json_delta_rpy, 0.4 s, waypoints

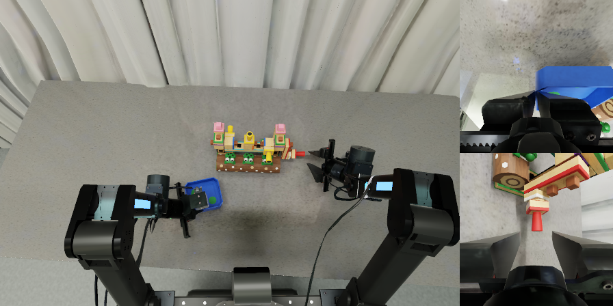R 433 -224 93, 63 48 -61, 71 -4 70, 41. L 275 144 50, 14 -59 -80, 98 22 1, 3. Camera 55 30 936, 43 1 -90, -1 -100 -2

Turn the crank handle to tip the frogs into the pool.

{"right": {"position": {"x": 0.0, "y": -0.1, "z": 0.0}, "rotation": {"roll": 0.0, "pitch": -0.1, "yaw": 0.0}}, "left": {"position": {"x": -0.3, "y": -64.7, "z": -1.8}, "rotation": {"roll": -3.0, "pitch": -0.1, "yaw": -10.7}, "grip": 0.00}}
